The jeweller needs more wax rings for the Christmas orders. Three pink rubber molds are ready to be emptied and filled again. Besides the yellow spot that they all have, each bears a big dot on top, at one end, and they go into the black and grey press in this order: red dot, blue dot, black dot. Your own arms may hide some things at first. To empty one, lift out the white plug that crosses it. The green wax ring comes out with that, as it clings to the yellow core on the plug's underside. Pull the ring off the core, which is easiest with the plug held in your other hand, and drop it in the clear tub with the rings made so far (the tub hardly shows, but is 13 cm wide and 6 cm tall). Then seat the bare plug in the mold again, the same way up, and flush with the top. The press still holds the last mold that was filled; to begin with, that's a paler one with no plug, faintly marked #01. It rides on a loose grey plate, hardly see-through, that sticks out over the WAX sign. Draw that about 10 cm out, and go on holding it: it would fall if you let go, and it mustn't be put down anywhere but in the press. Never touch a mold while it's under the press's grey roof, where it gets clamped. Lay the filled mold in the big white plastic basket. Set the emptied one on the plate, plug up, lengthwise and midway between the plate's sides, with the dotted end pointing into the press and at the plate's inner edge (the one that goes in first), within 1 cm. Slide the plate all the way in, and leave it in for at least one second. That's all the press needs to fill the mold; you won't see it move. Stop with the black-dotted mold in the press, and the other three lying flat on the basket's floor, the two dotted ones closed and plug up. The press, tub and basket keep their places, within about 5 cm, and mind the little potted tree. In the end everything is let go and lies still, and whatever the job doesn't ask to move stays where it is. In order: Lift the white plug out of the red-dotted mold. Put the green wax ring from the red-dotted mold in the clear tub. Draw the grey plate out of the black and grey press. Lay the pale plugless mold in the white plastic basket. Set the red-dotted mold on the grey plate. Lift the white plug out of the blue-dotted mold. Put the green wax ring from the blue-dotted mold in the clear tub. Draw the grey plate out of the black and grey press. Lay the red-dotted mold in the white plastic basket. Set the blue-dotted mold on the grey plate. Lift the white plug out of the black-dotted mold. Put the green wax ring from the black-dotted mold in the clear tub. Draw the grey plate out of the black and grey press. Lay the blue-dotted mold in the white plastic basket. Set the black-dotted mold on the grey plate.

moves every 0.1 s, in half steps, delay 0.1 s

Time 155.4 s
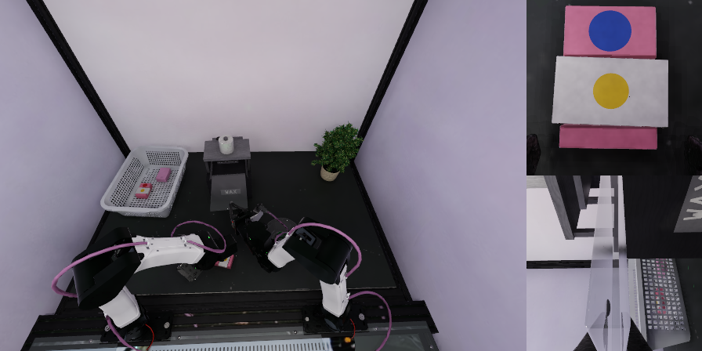C549 R477675368446499584499600501008 L445709328456585530557500582080

L492496502
L490496499500502506500
L490496497500502508500
L490496497500502508500
L488496497500502508500
L488496497500502508500
L488496497500502508500
L488496497500502508500
L488496497500502508500
L488496497500502508500
L488496497500502508500
L490496497500500506500
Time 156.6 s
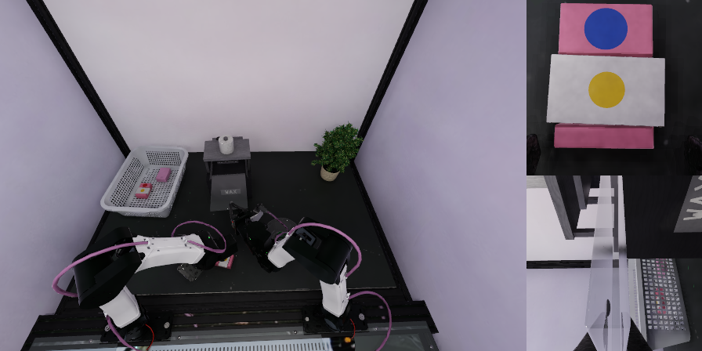C549 R477675368446499584499600501008 L445709329456585530557500582080

L492496498
L494498498
hold
hold
hold
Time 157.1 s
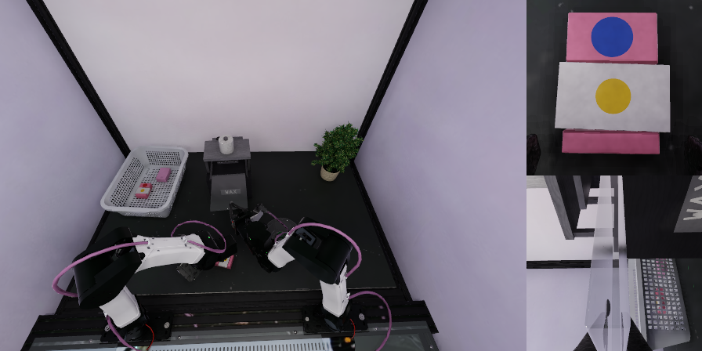C549 R477675368446499584499600501008 L445709328455584530557501582080

L498500500500500502492
L498500500500500502492
L500500500500500502484
L500500500500500500484
L500500500500500500484
L500500500500500500484
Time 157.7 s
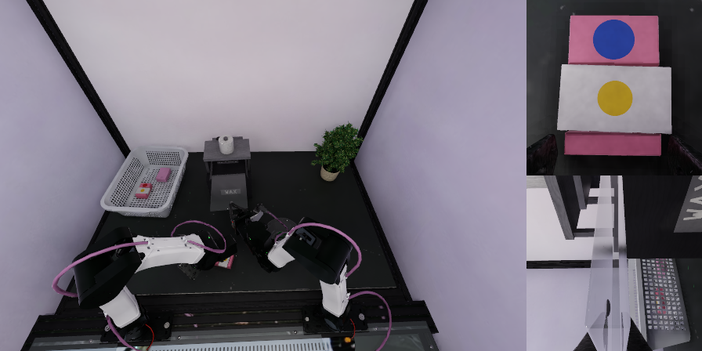C549 R477675368446499584499600501008 L444709328454584530557501582056

L500500500500500500484
L500500500500500500484
L502500500500500500484
L500500500500500500492
L502500500500500500492
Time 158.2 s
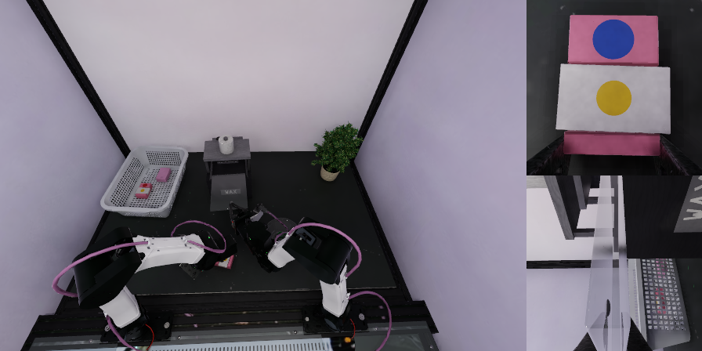C549 R477675368446499584499600501008 L444709328454584530557501582046

L502500500500500500492
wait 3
L500482500
L500464500
L498426508500508500490
L501388520502516496490
L502360542504528494490
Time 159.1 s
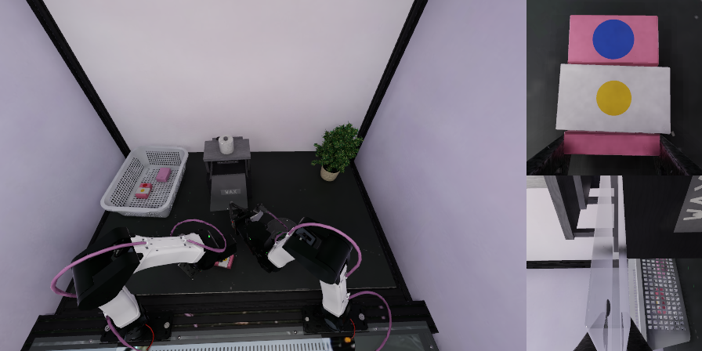C549 R477675368446499584499600501008 L444704328454584530559503581046

L497348558502536498490
L496356574500542504490
L499364582500546508490
L515376591500550508490
L529382598500550506490
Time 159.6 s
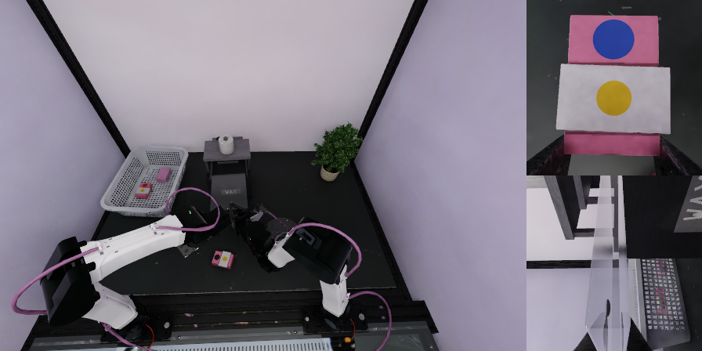C549 R477675368446499584499600501008 L447678341465585540575500566046

L539402594502546506490
L545428589500542506490
L546450579498538506490
L533466558498528502490
L539466560500526498490
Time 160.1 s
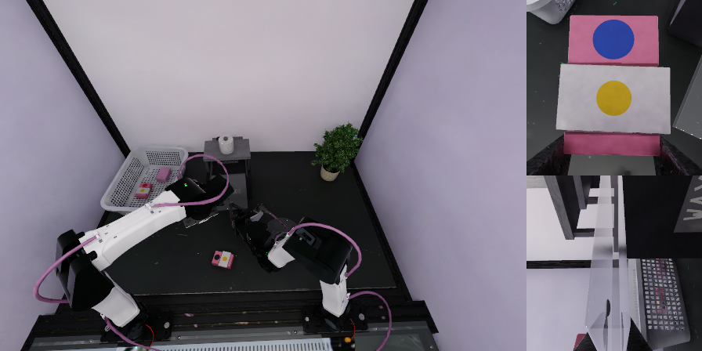C549 R477675368446499584499600501008 L454665356471584546588504547046

L546466565502526494490
L562462580502530492490
L550470567505522490490
L552478567503524490490
L556482567503524490490
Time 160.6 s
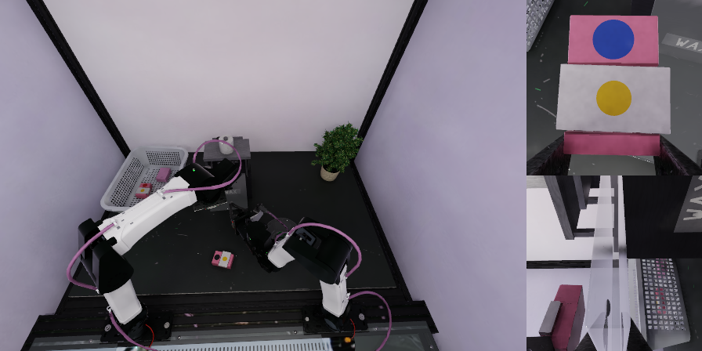C549 R477675368446499584499600501008 L461662365476585548594507534046

L569480582505528488490
L556482569507522490490
L552494565505522490490
L548496565507522488490
L552496571509522486490
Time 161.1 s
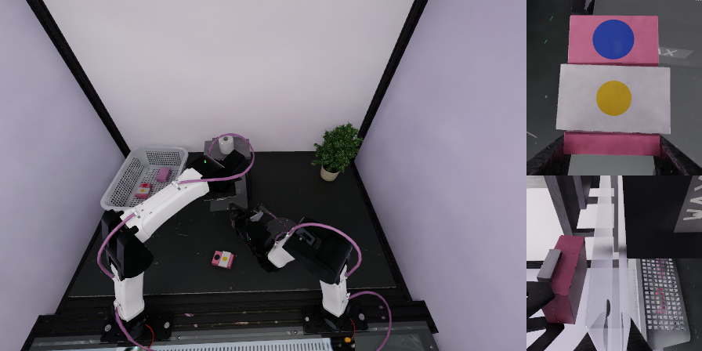C549 R477675368446499584499600501008 L470663374482586548597509521046

L550498569509520486490
L539490554511514485490
L531488550511510485490
L521488545513506483490
L517492547513504483490
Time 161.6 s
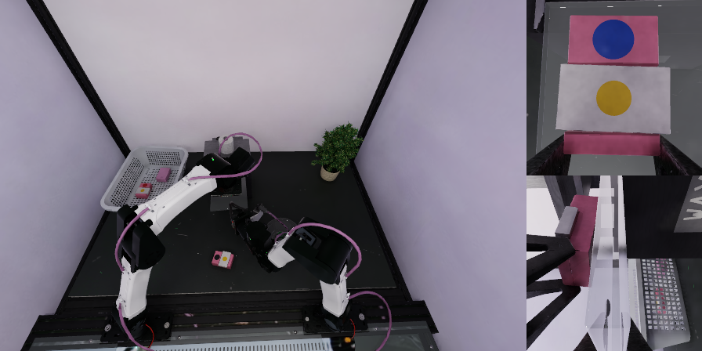C549 R477675368446499584499600501008 L474667379485586548599509513046

L517496547513504483490
L518500541511504485490
L516506537509504486490
L516506537509502486490
L514508537509502486490
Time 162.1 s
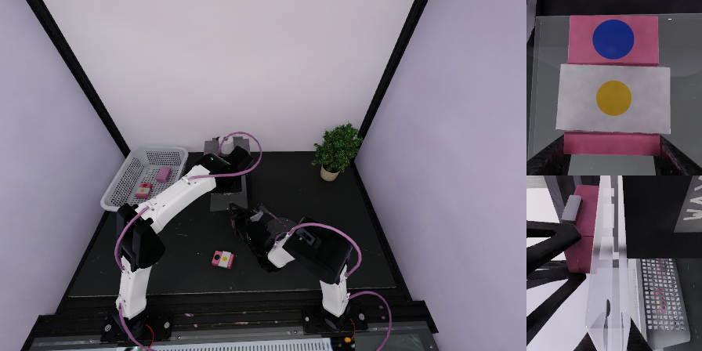C549 R477675368446499584499600501008 L474668382488586550599507512046

L512506537509500486490
L512502533509500488490
L514498531509500488490
L512496529507500488490
L513496527507502488490
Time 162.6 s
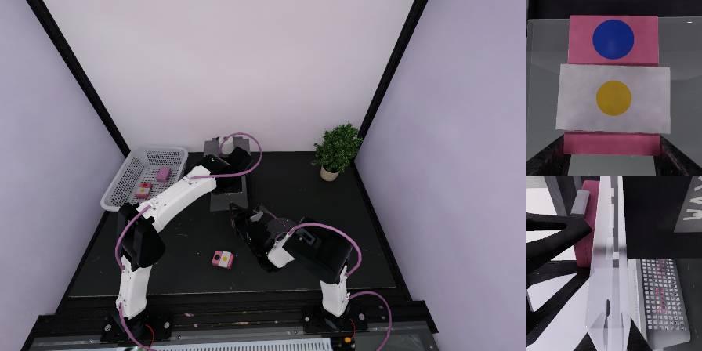C549 R477675368446499584499600501008 L475669383488586550599507512046

L513496527507502488490
L513496527507500488490
L513496527507500488490
L513496527507500488490
L513496527507500488490
L513496527507500488490
L513496527507500488490
L511496525507500488490
L509496519505502490490
L507494510504502494490
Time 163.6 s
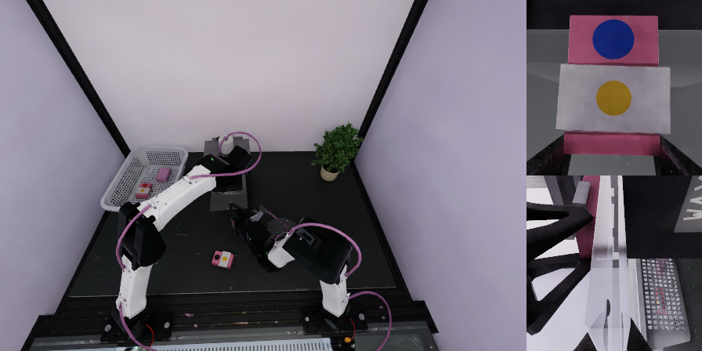C549 R477675368446499584499600501008 L475670386491585552599503513046

L506494504
L506494502
L506494502
L504494502
L504494502
L504494502
L504494502
L504494502
L504494500
L502494500
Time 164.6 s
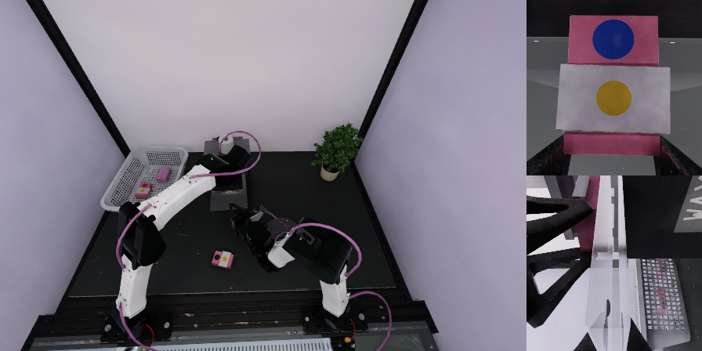C549 R477675368446499584499600501008 L476670387492585553599502512046

L502494498
L502494498
L502494498
R500500500500500500506 L502494498500500498522
L502494498500500500522
L502494498500500500518
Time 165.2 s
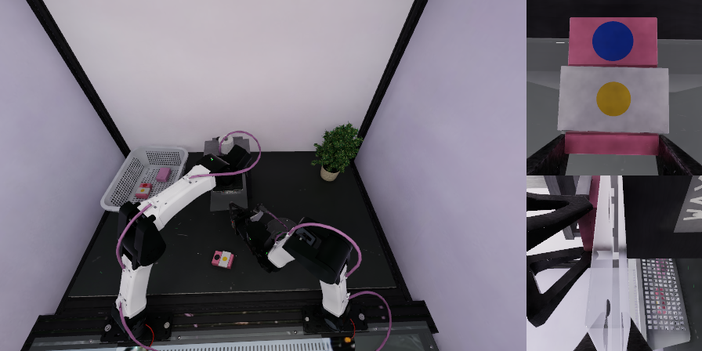C549 R477675368446499584499600501008 L476670387492585553599502512066

L500494498
L500494498
L500494498
L501466486500504500500
L502440472500508500500
L502424466498510500500
L491422451496522504500
L484428435494536506500
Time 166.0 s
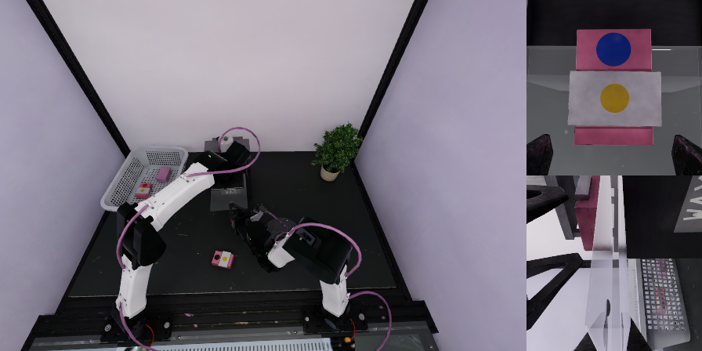C549 R477675368446499584499600501008 L476663386494584554600502509066

R507510520498504498500 L477442417489548509500
R512520543496506496500 L473444408489556509500
R509518559496506496500 L473452406489558509500
R506516574498506496500 L475466408489560509500
R502514576 L479482407487560509500
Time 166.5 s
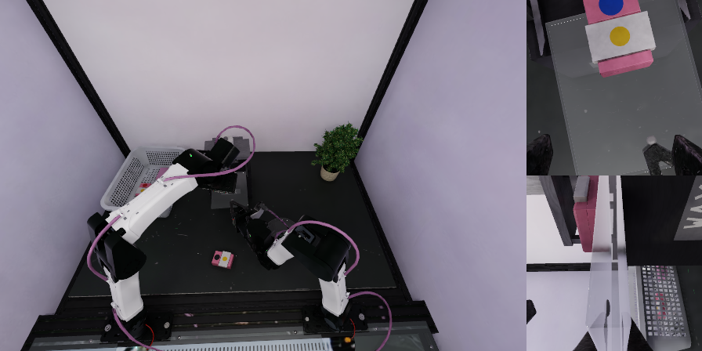C549 R478675373447498585498600501008 L472655373504587550598506480066

R500514574496502496500 L483490407487560509500
R500514574496502496500 L487496407489560509500
R500516574496502496500 L489500405489560509500
R498516574 L493508405489560509514
R498516572496502496500 L497514408490560507514
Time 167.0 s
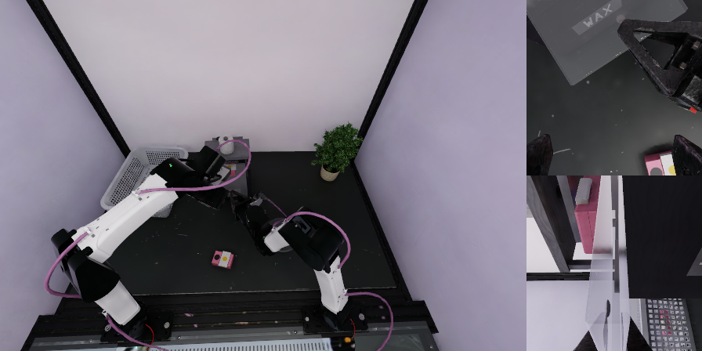C549 R477675385447498585498600501008 L468655360513590542586511450071

R500516572494500496500 L503524408490562507509
R500518572496500496500 L509532408488562507500
R501518554496500496500 L515536417490562505500
R502518534 L518538423490562503500
R499504512500500498500 L522544429492562504500
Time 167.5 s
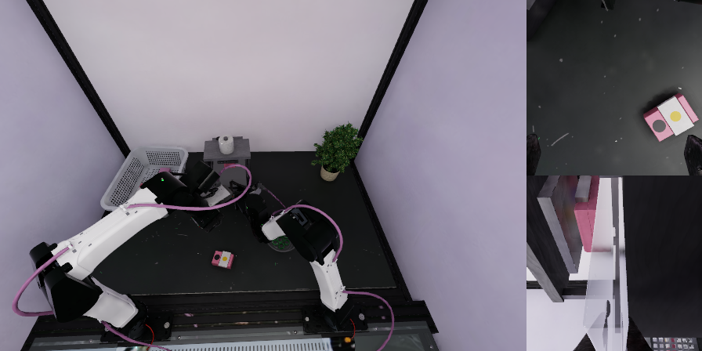C549 R475674394447498585497600501008 L467663346518594529564511424080

R496488506502498500500 L524546433492562504500
R496488506 L525550439492562502500
R496490506 L525554443492562502500
R498490508 L525556449492560502500
R498490508 L525558451492562500500
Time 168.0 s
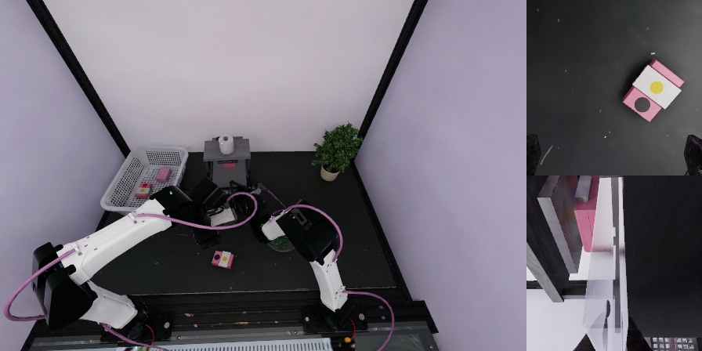C549 R475674394447498585497600501008 L469675337520597516535508407080

R498490508 L526560457490562499500
R496490506 L524568461488562501500
R498490508 L522572467488560503500
R498490508 L520574469486556505500
R496490508 L516558471488548503500
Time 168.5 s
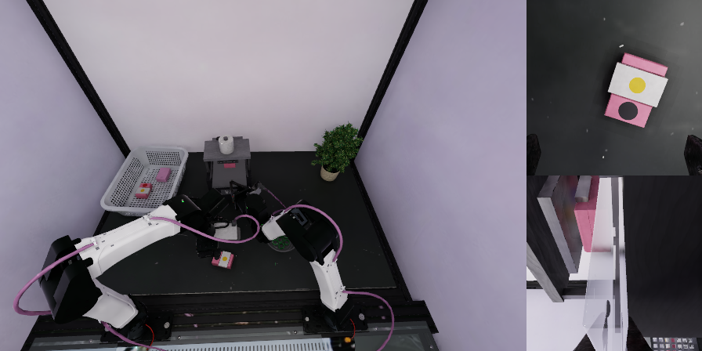C549 R475674394447498585497600501008 L471686333520598505503505400080

R496490506 L513548475490538499500
R498490508 L511540475490528497500
R498490508 L509536474490522497500
R496490508 L507534476490518499500
R498490508 L507530476490516499500
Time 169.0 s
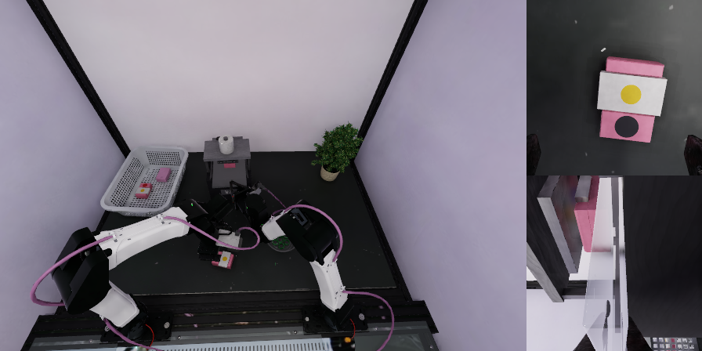C549 R475674394447498585497600501008 L472693333520598501487504401080

R496490508 L505528476490514499500
R496490506 L505528474488512499500
R498490508 L503528474488512501500
R498490508 L503524474488510501500
R498490508 L501518474488508499500
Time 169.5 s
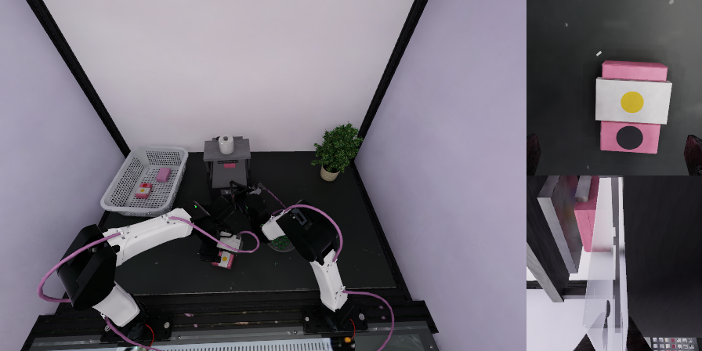C549 R475674394447498585497600501008 L473697333519598500482503402080

R496490508 L501514474488506499500
R498490508 L502510472488504499500
R498490508 L501510474488504499500
R496490506 L501508474488504499500
R498490506 L501508474488504499500
R498490508 L499510474488502499500
R498490508 L499510474488502501500
R498490508 L499510474488502501500
R498490508 L499508474488502501500
R498490508 L499508474488502501500
R496490506 L499508474488502501500
R496490506 L499508474488502501500
R498492506500500498540 L506524466486502499500
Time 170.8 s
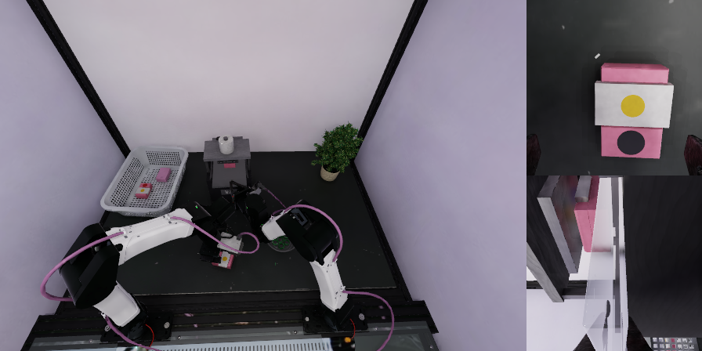C549 R475674394447498585497600501008 L473698333519598499481503402080

R498492508498500498540 L510538463484502499500
R498486506502500498540 L510538465486500499500
R496466506510498503540 L511534479492498500500
R496452506516498505540 L511528491
R496448506518498507525 L510520495
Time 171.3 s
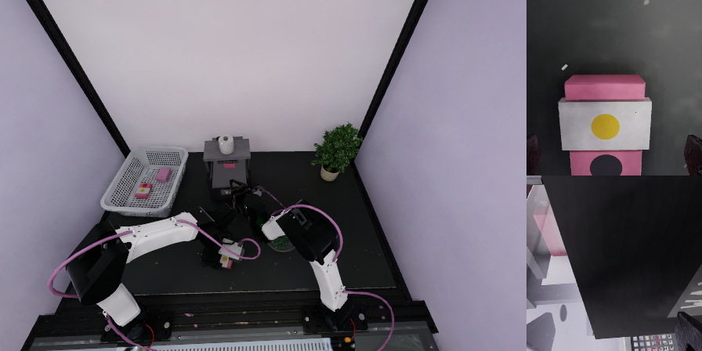C549 R476681394447507585502600492085 L474703329518598494479498402080

R494444506518498507506 L506522494
R494444506518498507500 L504520494
R492444506520498507500 L504522492
R492442506520498507500 L502520492
R492440506520498507500 L504514492
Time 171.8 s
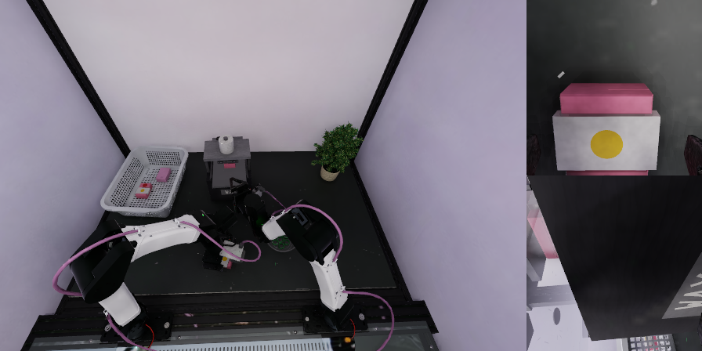C549 R476681394448508585502600491090 L474707329519598494479498402080

R492440506520498507500 L504508494
R492440506520498507500 L504502500498500498500
R492438506520498509500 L502500504502500500500
R492438506522498509500
R492440504520498509500 L500498504
R494440504520498509500
R494440504520498509500
R494440504520498509500
R494440504520498509500
R494440504520498509500
R494442504520498507500
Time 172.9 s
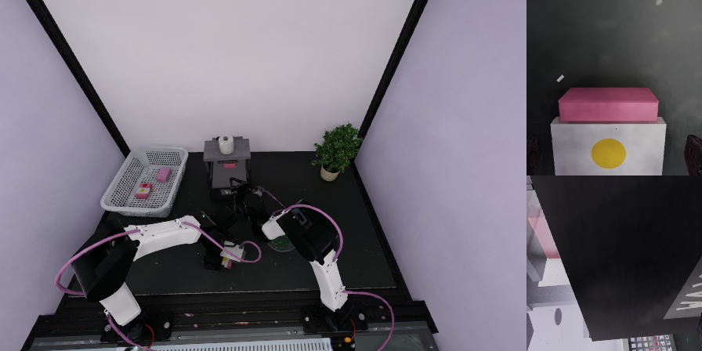C549 R476680395447507585501600492090 L475708329519598494479498402080

R494450502518498507500
R496464500512498505500
R498474500508498502500
R498480500506498500500
R498480500506500500500
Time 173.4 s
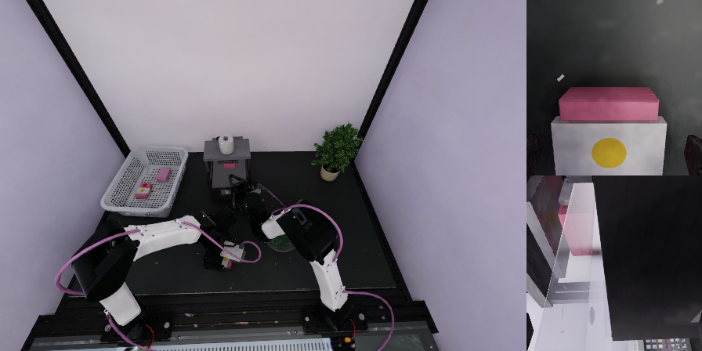C549 R475676395447502585499600497090 L474708329519598495479499402080

R500480500506500500500
R500482500506500500500
R500482498506500500500
R500482498
R500482498
R500482498
R500482498
R500482498
R500484498
R500486500
R500488500
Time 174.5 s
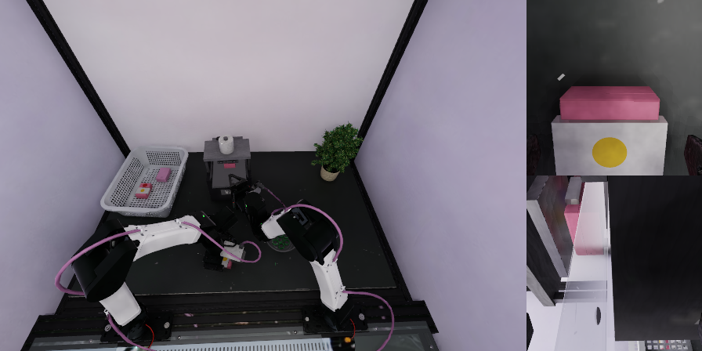C549 R475676395447501585500600499090 L474708329519598495479499402080

R500488498
R500488498
R500488500
R500488498
R500488500
R500488500
R500488500
R500488498
R500488498 L502498500500500500492
R500490498 L502498500500500500492
R500492500 L502498500500500500484
R500494500 L500498500500500500484
R500494500 L500500500498500500484
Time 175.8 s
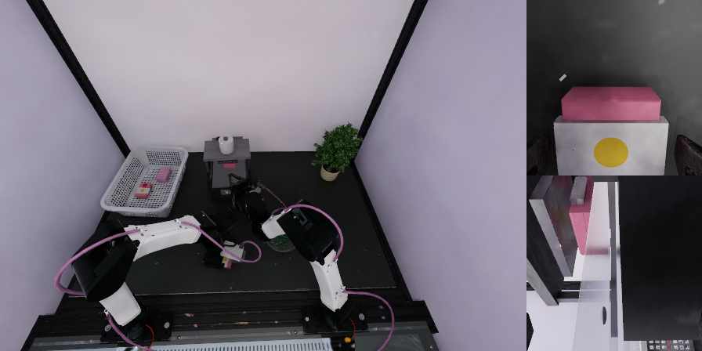C549 R475675395447500585499600499090 L475708329519598495479499402060

R500494500 L500500500498500500484
R500494500 L500500498498500500484
R500494500 L500500496498500500484
R500494500 L500502496498500500492
R500494500 L498502498498500500492
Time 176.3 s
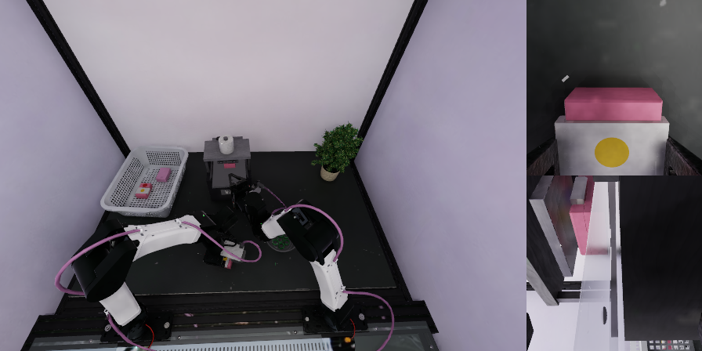C549 R475675395447500585499600499090 L475708330519598495479499402053

R509496482 L498488498498500500492
R520498467 L498474496
R535502444 L500450496
R546516426498498498500 L500430496498500496490
R553518419509490488500 L504414496491496481490
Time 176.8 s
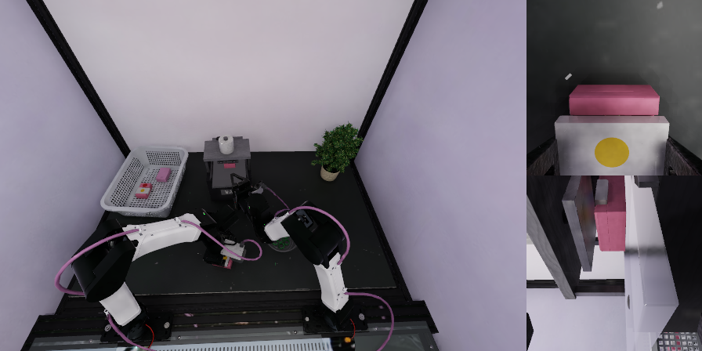C549 R480671390447498585498600501090 L475703330519598495479499402053

R553514417519480481500 L506408494484494469490
R535512440519480481500 L505434488482494471490
R537500442525476479500 L513436491476494467490
R541492442529474478500 L525434489472494460490
R552494429534470472500 L536420498471494450490
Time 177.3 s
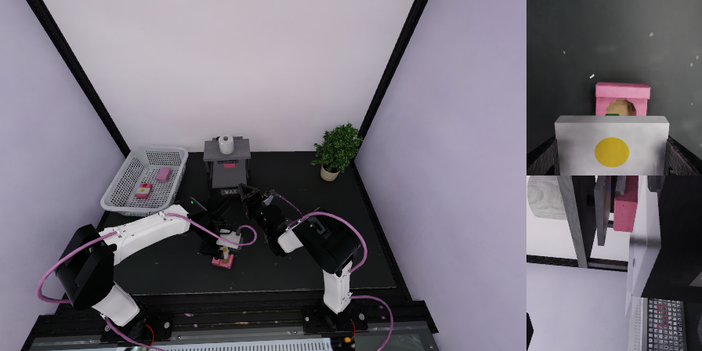C549 R489670379439493579506599513090 L476691331533594489483495402053

R554486427538468468500 L542412504469492444490
R550480427542466468492 L548412503469492442490
R546484424542464466492 L552410501467494442490
R544490424542464466484 L556412505465494440490
R542496424540464466484 L556414509463492440490
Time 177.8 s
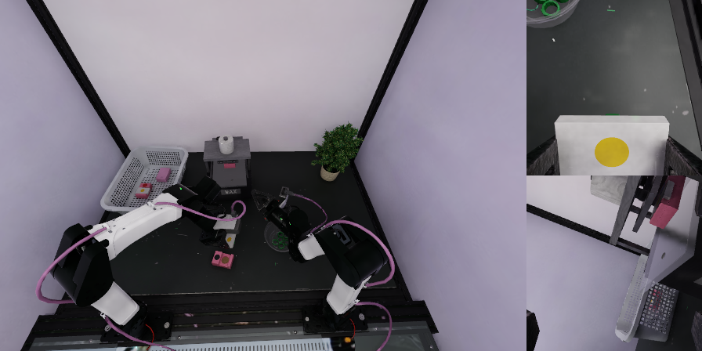C549 R502661369427484566517590541080 L483676336560578482486488402053

R538498422540466466484 L557418513461492442490
R536500422540466466484 L557422517461490442490
R535504420540466466484 L561416523461490440490
R537508420538466466484 L561412527463490438490
R533516418536468466484 L560408531465492438490
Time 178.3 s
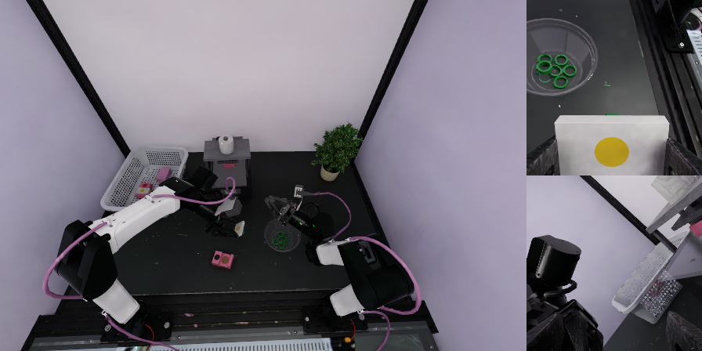C549 R512653358415479549522569569051 L491664339581553476488475404053

R529518415534468468487 L558404533465492438490
R513530411532468468493 L541420524477498449490
R503538412528470470500 L521438515484502461490
R494546434515476477500 L506458506491504475490
R478548459507484482500 L500472500495504484490
